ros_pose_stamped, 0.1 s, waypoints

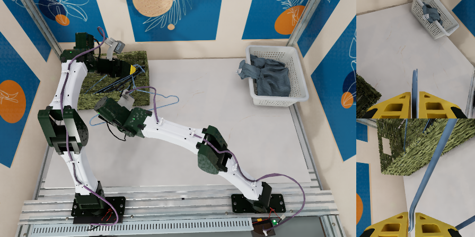R 316 262 206, 63 53 -57, -15 -63 -76, 4. L 457 171 281, 26 -85 -46, -67 -51 54, 4. Camera -167 -5 971, 50 0 -87, -2 -100 -1
right_pose: {position: {x: 0.3162, y: 0.2617, z: 0.2057}, orientation: {x: -0.860, y: 0.209, z: -0.277, w: 0.373}}
right_gripper: {position: 0.0039}
left_pose: {position: {x: 0.4575, y: 0.1708, z: 0.2807}, orientation: {x: 0.816, y: -0.258, z: 0.296, w: 0.425}}
left_gripper: {position: 0.0042}

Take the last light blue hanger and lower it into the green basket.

right_pose: {position: {x: 0.3154, y: 0.2629, z: 0.2057}, orientation: {x: -0.859, y: 0.213, z: -0.277, w: 0.375}}
right_gripper: {position: 0.0000}
left_pose: {position: {x: 0.4578, y: 0.1695, z: 0.2780}, orientation: {x: 0.814, y: -0.259, z: 0.291, w: 0.430}}
left_gripper: {position: 0.0000}
